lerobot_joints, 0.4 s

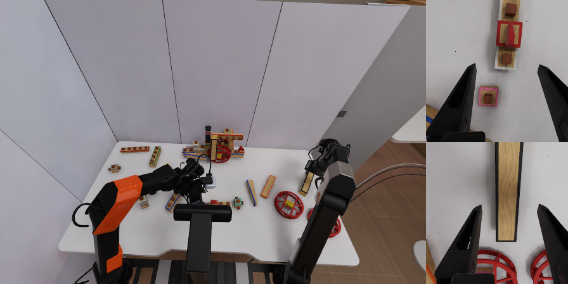R joints -25 125 -117 64 -1 9, 398 -516 87, 23 -16 -96, -56 -83 0, 53. L joints -48 108 -83 35 -14 28, 249 6 100, 10 -50 -86, -98 -21 0, 60. Camera -100 -13 808, 70 -1 -72, 3 -100 4
{"right_j1.pos": -25.0, "right_j2.pos": 125.1, "right_j3.pos": -117.4, "right_j4.pos": 64.0, "right_j5.pos": -0.7, "right_j6.pos": 9.3, "right_grip.pos": 55, "left_j1.pos": -47.6, "left_j2.pos": 107.5, "left_j3.pos": -82.9, "left_j4.pos": 34.9, "left_j5.pos": -13.5, "left_j6.pos": 28.4, "left_grip.pos": 62}

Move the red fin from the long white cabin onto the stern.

{"right_j1.pos": -25.0, "right_j2.pos": 125.0, "right_j3.pos": -116.4, "right_j4.pos": 63.3, "right_j5.pos": -0.7, "right_j6.pos": 9.2, "right_grip.pos": 55, "left_j1.pos": -48.7, "left_j2.pos": 111.2, "left_j3.pos": -86.0, "left_j4.pos": 35.7, "left_j5.pos": -14.3, "left_j6.pos": 30.2, "left_grip.pos": 62}
